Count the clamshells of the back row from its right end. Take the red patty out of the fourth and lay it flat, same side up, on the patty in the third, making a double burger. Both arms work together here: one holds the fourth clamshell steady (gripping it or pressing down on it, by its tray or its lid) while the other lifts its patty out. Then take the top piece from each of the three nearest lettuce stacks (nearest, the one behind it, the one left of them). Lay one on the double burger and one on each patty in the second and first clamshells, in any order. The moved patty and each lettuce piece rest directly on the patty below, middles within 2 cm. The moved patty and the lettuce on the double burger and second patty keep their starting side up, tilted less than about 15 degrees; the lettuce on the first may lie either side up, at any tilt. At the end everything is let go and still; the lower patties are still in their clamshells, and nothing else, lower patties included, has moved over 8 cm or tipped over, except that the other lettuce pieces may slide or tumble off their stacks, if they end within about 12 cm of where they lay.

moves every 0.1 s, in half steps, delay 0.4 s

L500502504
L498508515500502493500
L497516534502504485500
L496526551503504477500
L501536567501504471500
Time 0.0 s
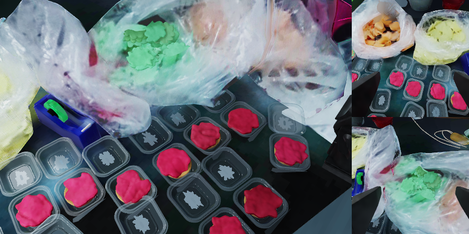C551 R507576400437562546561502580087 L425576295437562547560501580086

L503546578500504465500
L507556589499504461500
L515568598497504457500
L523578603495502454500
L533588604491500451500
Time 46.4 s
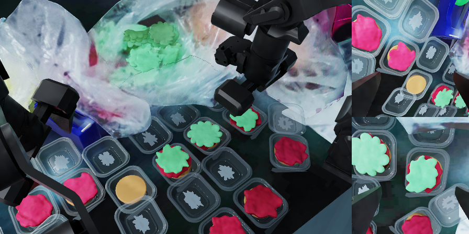C551 R535635373489599508567502574086 L448625334508595529538470588086

hold
hold
hold
hold
hold
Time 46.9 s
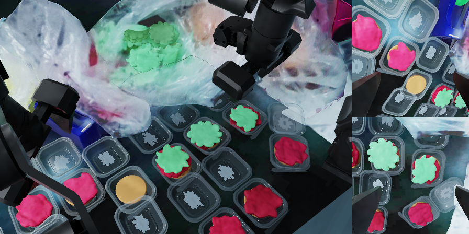C551 R534624371489599508568502574086 L448625334508595529538470588086

hold
hold
hold
hold
hold
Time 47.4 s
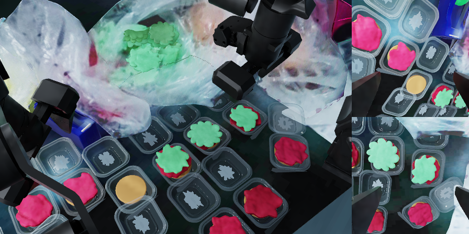C551 R534624371489599508567502574086 L448625334508595529538470588086

hold
hold
hold
hold
hold
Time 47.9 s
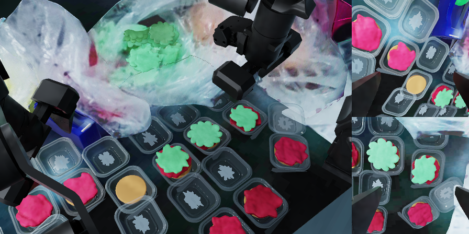C551 R534624371489599508568502574086 L448625334508595529538470588086

done
